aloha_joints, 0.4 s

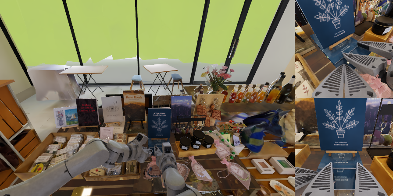R joints -70 -1 -24 -111 4 -28 -24, 551 -70 23, 88 2 -47, 2 -100 0, 70. L joints 34 44 44 -117 -51 48 12, 523 4 21, 53 -47 -70, -66 -75 0, 0. Base. Camera 48 24 675, 87 0 -50, 0 -100 0
[0.599, 0.775, 0.769, -2.049, -0.890, 0.841, 0.216, 0.00, -1.218, -0.023, -0.416, -1.932, 0.072, -0.484, -0.426, 0.59, 0.000, 0.000, 0.000]

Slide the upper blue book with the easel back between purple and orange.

[0.597, 0.773, 0.771, -2.047, -0.893, 0.851, 0.218, 0.00, -1.168, -0.010, -0.405, -1.889, 0.080, -0.493, -0.418, 0.59, 0.000, 0.000, 0.000]
